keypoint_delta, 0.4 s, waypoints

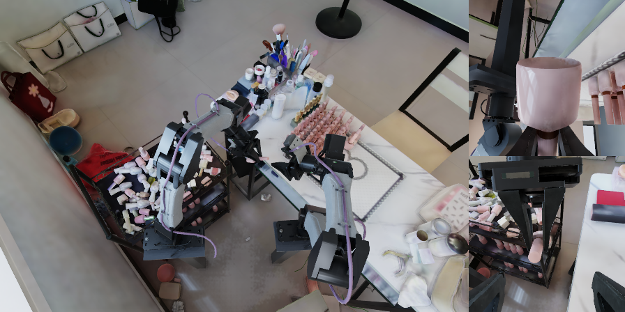R 145 789 399, -75 48 46, 55 5 84, 64. L 77 842 425, 59 72 -36, 49 3 87, 14. Camera 1067, -1 89 46, 100 1 0

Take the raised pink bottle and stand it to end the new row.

R485510512495487500483482497 L507491504504491490518493513
